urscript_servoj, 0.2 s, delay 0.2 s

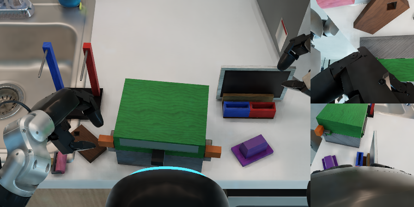R joints -57 -44 12 44 -15 14 38, 420 -212 127, 2 78 -62, 99 7 12, 28, tips -43 66 121, -38 100 115, -61 44 48. L joints -24 48 -12 -24 13 52 -43, 306 135 89, -15 -78 -60, 98 -19 0, 38, tips 40 64 123, 42 109 118, 60 45 48. Camera -114 -2 757, 59 3 -81, 4 -100 -2
servoj([-0.9968, -0.7761, 0.2106, 0.7615, -0.2596, 0.2404, 0.6677]) # right
rq_move(181) # right
set_thumb([-0.043, 0.066, 0.121]) # right
set_index([-0.038, 0.100, 0.115]) # right
set_middle([-0.061, 0.044, 0.048]) # right
servoj([-0.4240, 0.8439, -0.2105, -0.4200, 0.2320, 0.9066, -0.7438]) # left
rq_move(156) # left
set_thumb([0.040, 0.064, 0.123]) # left
set_index([0.042, 0.109, 0.118]) # left
set_middle([0.060, 0.045, 0.048]) # left

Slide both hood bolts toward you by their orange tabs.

servoj([-0.6651, -0.7715, 0.0956, 0.0873, -0.1681, 0.6920, 0.6860]) # right
rq_move(159) # right
set_thumb([-0.043, 0.065, 0.121]) # right
set_index([-0.038, 0.100, 0.116]) # right
servoj([-0.4240, 0.8422, -0.2145, -0.4227, 0.2399, 0.9076, -0.7427]) # left
rq_move(165) # left
set_index([0.043, 0.110, 0.118]) # left
